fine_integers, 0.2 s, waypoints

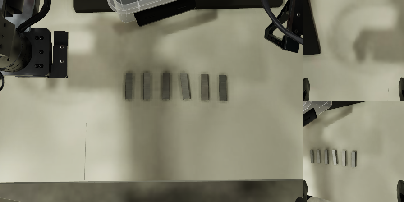R 269 -202 199, 33 34 -88, 0 -93 -36, 98. L 262 203 125, 28 4 -96, 2 -100 -4, 98. Camera 10 17 713, 30 -1 -95, 1 -100 2
26909,-20226,19877,-27367,929,-4596,9768,26177,20324,12545,-30676,-265,-4422,9776

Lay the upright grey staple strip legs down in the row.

26911,-20229,19876,-27355,941,-4600,9820,26751,20062,14041,-30931,-82,-5159,9820
